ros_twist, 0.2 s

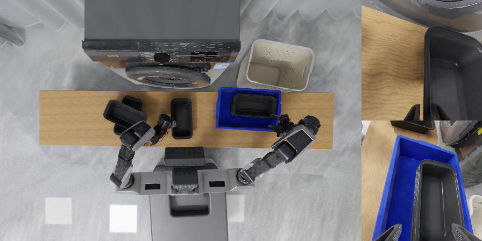R 263 -479 506, 35 39 -85, 93 -7 35, 51. L 293 70 356, 39 -32 -86, 2 -94 35, 8. Camera 298 -15 1600, -1 2 -100, -4 -100 -2

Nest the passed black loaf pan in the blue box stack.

right_twist: {linear: {x: -0.036, y: 0.192, z: 0.032}, angular: {x: -0.19, y: -0.10, z: 0.72}}
right_gripper: {position: 0.052}
left_twist: {linear: {x: -0.016, y: 0.022, z: 0.198}, angular: {x: 0.06, y: 0.05, z: -0.01}}
left_gripper: {position: 0.000}
